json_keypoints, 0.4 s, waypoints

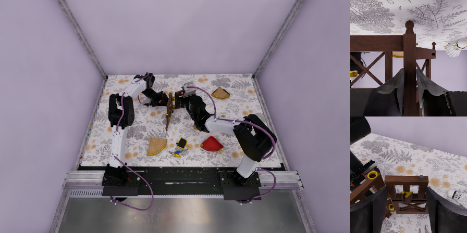R 423 -7 186, 92 39 -7, 39 -92 -1, 59. L 430 64 80, -13 -63 -77, 98 -21 0, 18. Camera -121 10 858, 51 2 -86, 1 -100 -2
{"right": {"points": [312.5, -53.3, 193.7, 407.8, 29.3, 186.2, 438.1, -43.3, 185.2]}, "left": {"points": [446.4, 139.8, 171.9, 448.8, 60.4, 80.0, 411.7, 68.3, 79.9]}}

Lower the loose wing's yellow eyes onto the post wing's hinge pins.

{"right": {"points": [313.3, -51.9, 176.4, 416.4, 11.7, 167.6, 430.9, -23.0, 167.3]}, "left": {"points": [446.2, 139.5, 172.0, 439.9, 62.1, 80.0, 420.4, 66.2, 79.9]}}
